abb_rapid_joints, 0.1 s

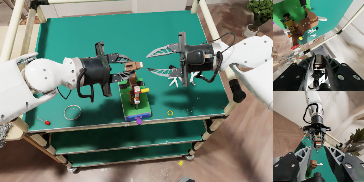R joints -20 -49 16 -57 48 -34 62, 548 -68 268, 12 97 -22, 82 3 57, 37. L joints -14 -56 40 -78 117 23 18, 562 -15 241, 35 -86 -38, 83 10 54, 24. Camera 179 6 746, 51 -5 -86, -9 -100 1
T_ROB_R: MoveAbsJ [-19.9,-48.7,16.4,-57.4,48.4,-34.4,62.0], vmax, fine, tool0;
T_ROB_R: g_MoveTo 37.3;
T_ROB_L: MoveAbsJ [-13.8,-56.1,40.0,-78.3,116.6,23.3,18.3], vmax, fine, tool0;
T_ROB_L: g_MoveTo 23.9;

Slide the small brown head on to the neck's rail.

T_ROB_R: g_MoveTo 37.6;
T_ROB_L: MoveAbsJ [-12.7,-58.1,39.7,-73.1,118.4,28.1,22.1], vmax, fine, tool0;
T_ROB_L: g_MoveTo 0.0;
